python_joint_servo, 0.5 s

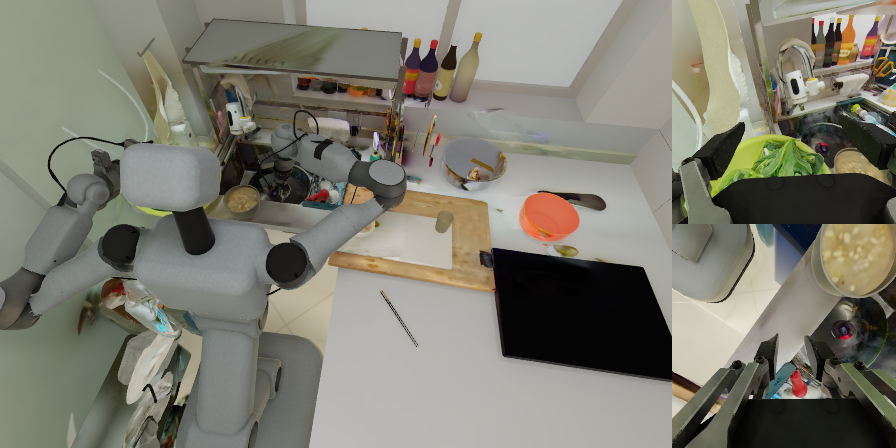R joints -139 -48 114 108 19 -27 -77, 405 -53 324, 4 19 -98, 78 60 15, 33. L joints 124 -36 -109 -140 -87 32 2, 417 324 523, 93 -26 -26, -27 -96 -1, 100. Camera -383 -387 1336, 57 8 -82, 15 -99 0
right.servo_j([-2.435, -0.839, 1.986, 1.881, 0.330, -0.464, -1.343])
right.gripper.move(0.033)
left.servo_j([2.167, -0.631, -1.900, -2.451, -1.525, 0.556, 0.033])
left.gripper.move(0.100)

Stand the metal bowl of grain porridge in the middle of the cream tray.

right.servo_j([-2.350, -1.262, 1.868, 1.725, 0.337, -0.327, -1.318])
right.gripper.move(0.034)
